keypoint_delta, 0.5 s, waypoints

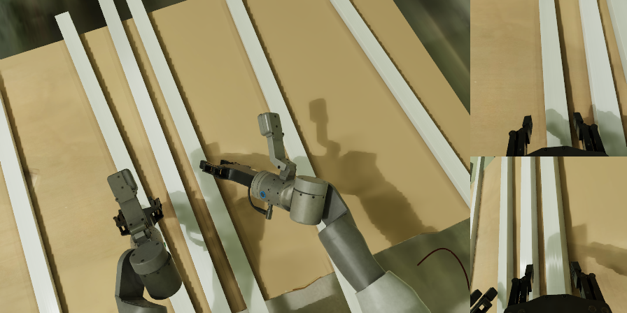R -43 951 394, -68 54 49, 72 64 29, 51. L -203 951 297, -30 71 64, 90 0 43, 56. Camera 1008, 0 92 40, 100 0 0

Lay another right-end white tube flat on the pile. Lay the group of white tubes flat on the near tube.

R572487497536551517568510524 L500500500504500502496500498
